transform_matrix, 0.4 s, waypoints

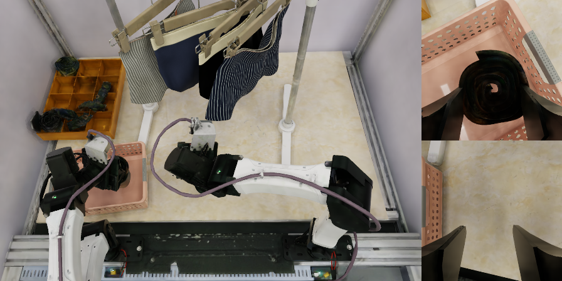R 212 52 159, 75 24 -62, 13 -96 -23, 56. L 211 291 119, 74 -30 -60, -36 -93 3, 61. Camera -159 -28 955, 48 3 -87, 0 -100 -4
right matrix: 0.651 0.126 0.748 0.212 -0.094 -0.965 0.245 0.052 0.753 -0.230 -0.617 0.159; gripper: 0.056
left matrix: 0.572 -0.361 0.737 0.211 -0.198 -0.932 -0.304 0.291 0.796 0.028 -0.604 0.119; gripper: 0.061

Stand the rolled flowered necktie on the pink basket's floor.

right matrix: 0.651 0.126 0.748 0.212 -0.095 -0.965 0.246 0.053 0.753 -0.231 -0.616 0.159
left matrix: 0.536 -0.375 0.757 0.215 -0.213 -0.927 -0.308 0.292 0.817 0.004 -0.577 0.083; gripper: 0.020
